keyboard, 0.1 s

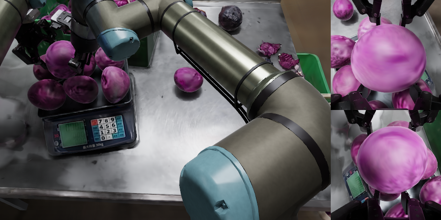R -267 566 543, -36 93 13, 33 0 95, 38. L -371 568 579, 36 93 -11, -30 0 -96, 71. Camera 859, -3 83 56, 100 3 0

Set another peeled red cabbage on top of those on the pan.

R> a5 w3 L> a5 w3 x1
